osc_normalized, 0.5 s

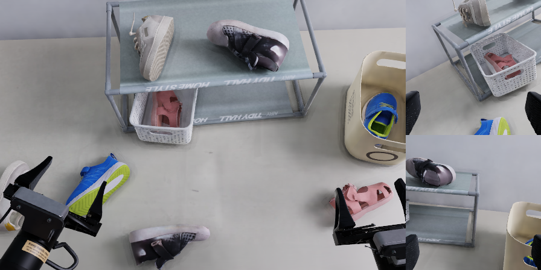R 187 -280 243, 99 11 -8, 12 -99 7, 100. L 218 241 233, 93 -26 -26, -34 -88 -32, 100. Camera 9 8 855, 43 0 -90, 0 -100 0

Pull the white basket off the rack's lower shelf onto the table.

[0.000, 0.000, 0.000, 0.000, 0.000, 0.000, -1.00, 0.188, -0.187, -0.136, 0.441, 0.265, -0.255, -1.00]
